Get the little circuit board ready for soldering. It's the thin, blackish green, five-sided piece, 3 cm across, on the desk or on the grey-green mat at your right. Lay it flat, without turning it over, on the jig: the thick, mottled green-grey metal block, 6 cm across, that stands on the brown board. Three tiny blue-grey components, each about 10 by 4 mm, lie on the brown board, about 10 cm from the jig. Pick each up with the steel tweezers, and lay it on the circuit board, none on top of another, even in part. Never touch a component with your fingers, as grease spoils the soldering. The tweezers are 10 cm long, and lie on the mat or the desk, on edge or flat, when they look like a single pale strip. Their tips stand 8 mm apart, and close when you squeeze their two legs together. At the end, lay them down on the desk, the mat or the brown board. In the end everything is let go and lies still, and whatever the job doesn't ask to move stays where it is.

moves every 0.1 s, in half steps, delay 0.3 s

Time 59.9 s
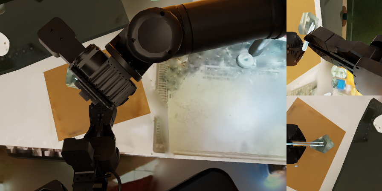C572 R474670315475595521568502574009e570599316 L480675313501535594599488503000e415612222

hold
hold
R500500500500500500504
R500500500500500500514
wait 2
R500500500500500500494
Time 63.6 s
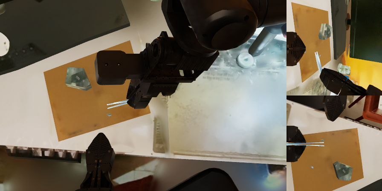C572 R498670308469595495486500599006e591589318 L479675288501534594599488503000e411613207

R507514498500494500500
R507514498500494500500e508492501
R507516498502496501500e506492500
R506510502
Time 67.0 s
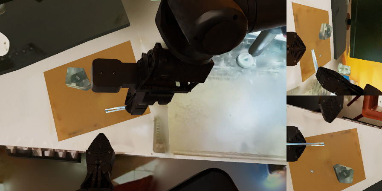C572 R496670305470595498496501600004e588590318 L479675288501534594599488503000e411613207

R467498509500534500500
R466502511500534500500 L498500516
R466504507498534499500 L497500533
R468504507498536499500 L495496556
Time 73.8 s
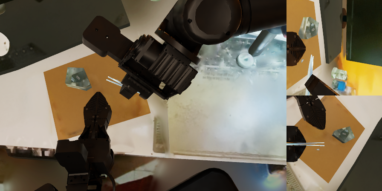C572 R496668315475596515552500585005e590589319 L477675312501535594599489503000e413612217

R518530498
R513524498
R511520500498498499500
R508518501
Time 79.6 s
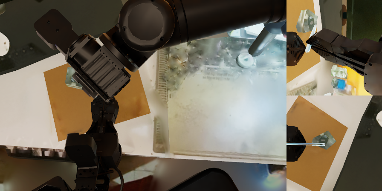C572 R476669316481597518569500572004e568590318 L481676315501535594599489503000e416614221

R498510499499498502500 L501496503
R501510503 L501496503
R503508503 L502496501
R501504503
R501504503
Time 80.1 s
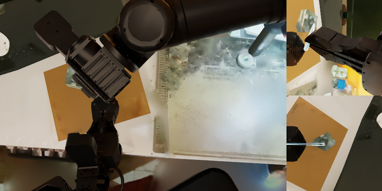C572 R476670316480596517569501573004e568591318 L481676315501535594599489503000e416614221

R501502503
R501502503
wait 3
L500502500
R500502500500500500514
hold
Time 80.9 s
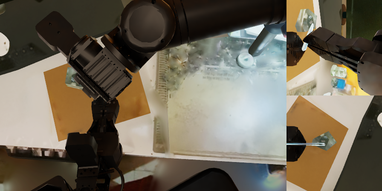C572 R476670316480596518568501573004e568591318 L481675315501535594599489503000e416614221

hold
R499500502500500500494
R499500502500500500491
R500498500500500500493
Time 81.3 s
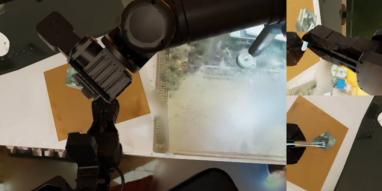C572 R476670316480596518568501573014e568591318 L481675315501535594599489503000e416614221

hold
hold
hold
hold
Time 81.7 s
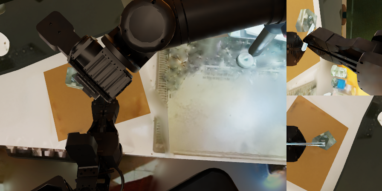C572 R476671316480596518569501573005e568591318 L481675315501535594599489503000e416614221

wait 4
R500490500
R500480500
R512486515509500510500 L500500487
R524498528517500519500 L501500475
R537516528520500522500 L498500459498500499507
R539522527522498523500 L497498450498500499507
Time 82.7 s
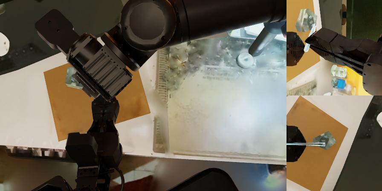C572 R477668317479596519569500573005e570591318 L481675315501535594599489503000e416614220

R536536517515498518500 L497496448498500499514
R528540510509500512500 L499496455498500499512
R519534505506500506500 L500494466498500499509
R510530501 L499496472498500499514e492502474
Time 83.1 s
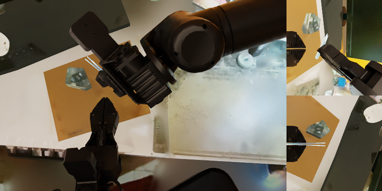C572 R482670324464587533568500573005e585594318 L481674307501534594599489502004e414613217

R504526499501498503500 L500496477500500500512e492502474
R502524501 L499496480501500498508
R504522501 L499496485
R504520501502500501500 L499498485
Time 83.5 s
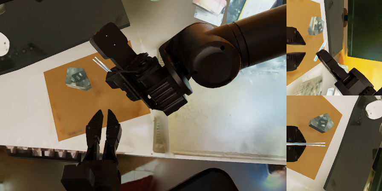C572 R485676325460584536568501573005e591598316 L481673300502535594599489502019e412613212

R502516501 L499498485
R503518499 L498500489
R499516502e502516494 L499500496
R500512500e502514494
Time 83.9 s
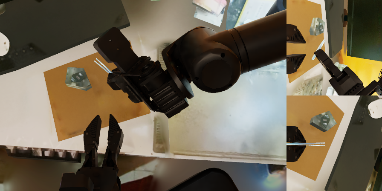C572 R486679326459583537568500574005e591599315 L481672297502534594599489502024e411613210

R498504499
hold
hold
hold
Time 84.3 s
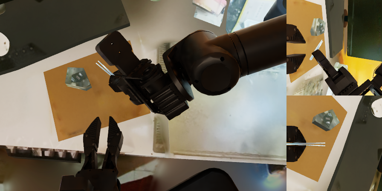C572 R487682326460584537568500574005e592601314 L481672297502535594599488502024e411613209

hold
R498500499500500500513
R498500499500500500513
R500482500500500500511
R500466500500502500505
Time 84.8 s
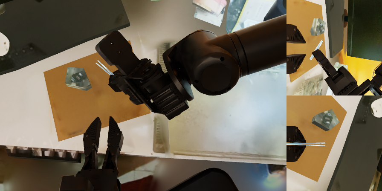C572 R486682326459583537568500574006e592601314 L481672297502535594599488502024e411613209

R510434491499502502516
R520414480499500502515
R512440490502500501511
R501478498
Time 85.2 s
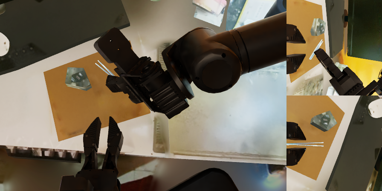C572 R487677325460584537568500573019e592600315 L481672297502535594599488502024e411613209

hold
R501500496
R501500496
hold
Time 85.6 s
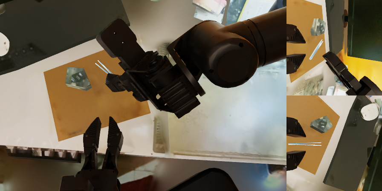C572 R489668324459583538568500573032e595596316 L481672297502535594599488502024e411613209

hold
hold
hold
hold
hold
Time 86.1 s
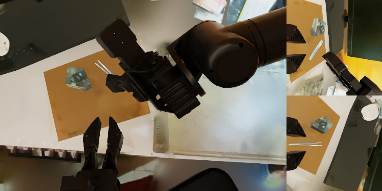C572 R489668323459583538568500573032e595596316 L481672297502535594599488502024e411613209

hold
hold
hold
hold
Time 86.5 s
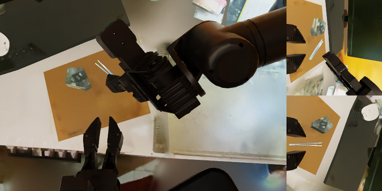C572 R489668323459583538568500573032e595596316 L481672297502535594599488502024e411613209

hold
hold
hold
hold
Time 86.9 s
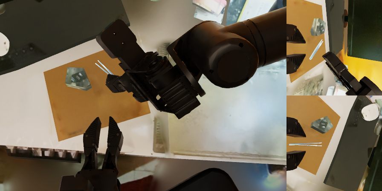C572 R489668323459583538568500573032e595596316 L481672297502535594599488502024e411613209

done
